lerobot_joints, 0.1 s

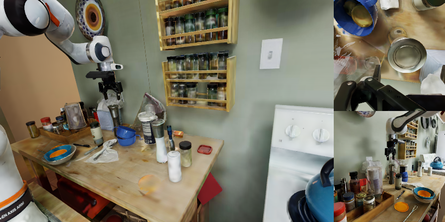R joints -4 16 25 -103 -7 119 13, 594 206 231, 0 0 -100, -17 99 0, 87. Camera -53 -612 467, 78 54 -32, 54 -84 -9
{"j1.pos": -3.6, "j2.pos": 16.0, "j3.pos": 24.8, "j4.pos": -103.1, "j5.pos": -7.4, "j6.pos": 118.6, "j7.pos": 13.0, "grip.pos": 99}

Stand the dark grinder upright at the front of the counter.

{"j1.pos": -3.5, "j2.pos": 16.3, "j3.pos": 24.7, "j4.pos": -105.0, "j5.pos": -7.6, "j6.pos": 120.9, "j7.pos": 13.4, "grip.pos": 99}
